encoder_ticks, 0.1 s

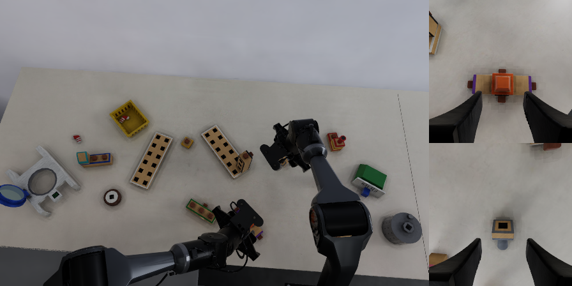R joints 10 120 -87 -1 59 -114, 422 -250 64, 4 -6 -100, 85 53 0, 55. L joints -70 111 -68 32 26 -50, 193 -117 82, 36 -37 -85, -73 -68 -1, 49. Camera 71 -36 966, 39 2 -92, 6 -100 0
2162,3417,1057,2035,2725,748,55,1254,3313,1271,2417,2342,1477,49

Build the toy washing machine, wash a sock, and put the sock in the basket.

2155,3439,1084,2031,2676,747,56,1254,3313,1271,2417,2342,1477,50
